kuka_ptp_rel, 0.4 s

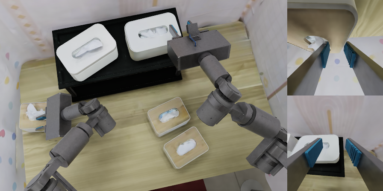R joints 142 -96 42 83 -7 -80 -129, 597 -178 329, 86 5 -50, 3 -100 -6, 48. L joints -129 -109 153 -24 7 94 47, 481 349 84, 14 72 -68, -98 18 0, 30. Camera 210 37 1063, 27 -7 -96, -25 -97 0

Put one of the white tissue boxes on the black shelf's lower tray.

R: GRIP(46.9)
L: PTP_REL {A1 1.43, A2 2.32, A3 -2.80, A4 -8.87, A5 3.17, A6 5.89, A7 2.38}
L: GRIP(0.0)
